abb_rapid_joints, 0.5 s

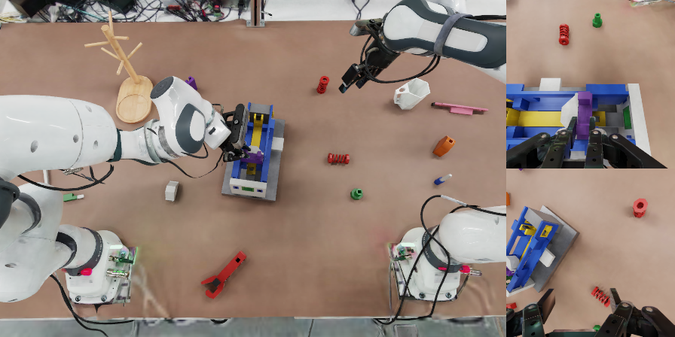R joints -1 -6 21 -128 26 120 -23, 450 -273 273, -12 33 -94, 47 -81 -35, 70. L joints -93 4 36 -139 -63 153 97, 283 47 174, -9 -52 -85, -99 15 1, 17. Camera -86 22 1039, 34 0 -94, -1 -100 0
T_ROB_R: MoveAbsJ [-0.9,-6.1,20.6,-128.0,26.5,120.5,-23.1], vmax, fine, tool0;
T_ROB_R: g_MoveTo 70.0;
T_ROB_L: MoveAbsJ [-92.8,4.2,36.0,-138.6,-63.1,153.4,96.6], vmax, fine, tool0;
T_ROB_L: g_MoveTo 17.0;

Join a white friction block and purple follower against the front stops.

T_ROB_R: g_MoveTo 70.4;
T_ROB_L: MoveAbsJ [-92.6,4.3,35.9,-138.8,-68.7,153.6,101.4], vmax, fine, tool0;
T_ROB_L: g_MoveTo 0.2;
